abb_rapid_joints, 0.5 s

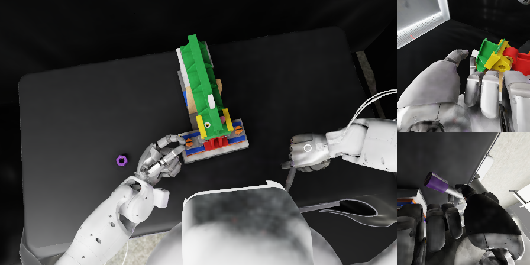R joints 121 -48 -80 100 -117 -39 25, 277 -251 111, -12 5 -99, -35 -94 -1, 15, tips -40 -84 193, -39 -109 194, -23 -78 94, -2 -80 88, 17 -86 79. L joints 13 -51 42 105 -18 0 17, 364 71 251, 16 -86 48, 71 -24 -67, 11, tips -47 86 187, -47 106 188, -27 82 91, -7 83 86, 12 89 76. Camera 188 52 1101, 23 -3 -97, -13 -99 0
T_ROB_R: MoveAbsJ [120.5,-48.3,-79.9,100.2,-117.3,-38.9,25.4], vmax, fine, tool0;
T_ROB_R: g_MoveTo 15.0;
T_ROB_R: Set_thumb [-40.4,-84.3,193.1];
T_ROB_R: Set_index [-39.0,-108.6,194.0];
T_ROB_R: Set_middle [-22.5,-78.5,94.1];
T_ROB_R: Set_ring [-2.3,-80.0,88.3];
T_ROB_R: Set_little [16.7,-85.6,78.7];
T_ROB_L: MoveAbsJ [12.6,-51.3,41.8,105.1,-18.1,0.4,16.8], vmax, fine, tool0;
T_ROB_L: g_MoveTo 10.8;
T_ROB_L: Set_thumb [-47.5,86.1,186.6];
T_ROB_L: Set_index [-47.3,105.5,187.6];
T_ROB_L: Set_middle [-27.3,81.8,90.8];
T_ROB_L: Set_ring [-7.3,83.2,86.1];
T_ROB_L: Set_little [12.1,88.6,76.0];

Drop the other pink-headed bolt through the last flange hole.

T_ROB_R: MoveAbsJ [118.4,-44.8,-79.3,97.7,-103.5,-38.9,21.2], vmax, fine, tool0;
T_ROB_R: g_MoveTo 6.4;
T_ROB_R: Set_index [-38.8,-108.2,193.8];
T_ROB_R: Set_middle [-22.5,-78.4,94.2];
T_ROB_R: Set_ring [-2.3,-79.9,88.4];
T_ROB_L: g_MoveTo 11.4;
T_ROB_L: Set_thumb [-47.4,86.5,186.4];
